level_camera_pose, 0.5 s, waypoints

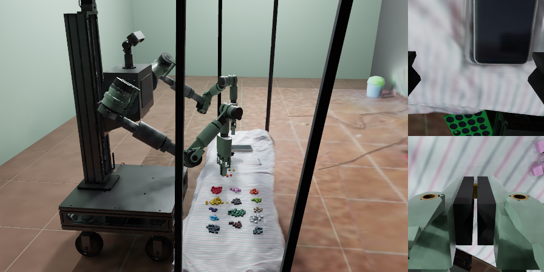R 97 795 1646, 0 100 1, 45 1 -89, 2. L 179 761 2146, 1 100 0, -2 0 -100, 75. Camera 859, 0 34 94, 100 0 0
R524699662500600501545501411002 L545690786501600500498500400075

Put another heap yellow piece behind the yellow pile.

R526699629500600500592500460000
